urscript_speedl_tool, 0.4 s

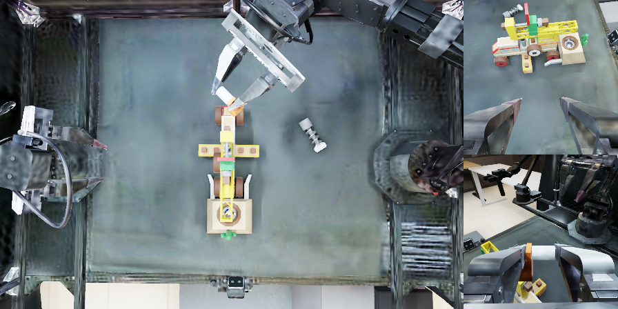R -13 409 119, -68 27 -68, -71 0 71, 31. L -242 432 5, 62 78 -6, -13 3 -99, 46. Camera 700, -2 100 4, 100 2 0

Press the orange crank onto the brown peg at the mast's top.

speedl(in_tool([0.013, 0.024, 0.046, 0.00, 0.00, -0.01]), a=5) # right
rq_move(255) # right
speedl(in_tool([-0.056, -0.039, 0.160, -0.85, -0.77, 0.15]), a=5) # left
rq_move(58) # left
